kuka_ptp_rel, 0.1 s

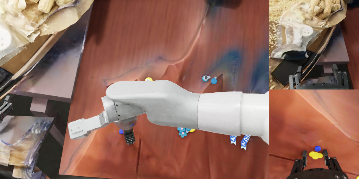R joints 64 12 -96 -78 11 61 53, 369 9 16, -1 0 -100, 100 8 -1, 38. L joints 4 15 -21 -116 13 54 -51, 464 314 201, 78 -23 -57, -29 -96 -1, 70. Camera 119 36 1151, 30 -6 -95, -19 -98 0

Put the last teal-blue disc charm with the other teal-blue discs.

R: PTP_REL {A1 1.73, A2 2.03, A3 -0.89, A4 -2.60, A5 -0.19, A6 -1.51, A7 1.51}
R: GRIP(25.9)
